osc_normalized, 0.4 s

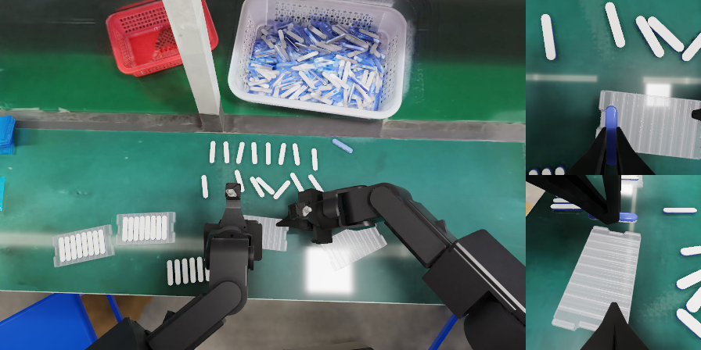R 500 8 18, 0 83 -56, 100 0 1, 0. L 494 101 46, 40 -3 -92, -11 -99 -2, 8. Camera 354 59 896, 28 -3 -96, -10 -99 0

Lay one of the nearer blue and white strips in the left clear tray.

[0.000, 0.000, 0.000, 0.000, 0.000, 0.000, 1.00, -0.002, -0.015, -0.023, 0.000, 0.003, 0.284, 0.89]
